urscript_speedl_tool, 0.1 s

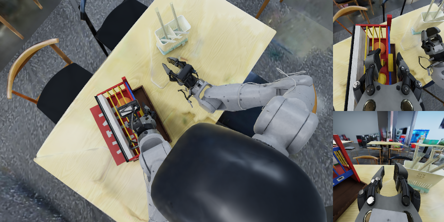R -1 1017 373, -78 -15 60, 61 -3 79, 26. L -106 945 168, -34 59 74, 89 -5 45, 40. Camera 1179, 0 99 16, 100 0 0

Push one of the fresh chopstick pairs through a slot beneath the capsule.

speedl(in_tool([0.011, 0.074, -0.021, -0.37, 0.09, 0.03]), a=5) # right
rq_move(201) # right
speedl(in_tool([0.085, -0.008, -0.070, -0.01, 0.02, -0.08]), a=5) # left
rq_move(170) # left
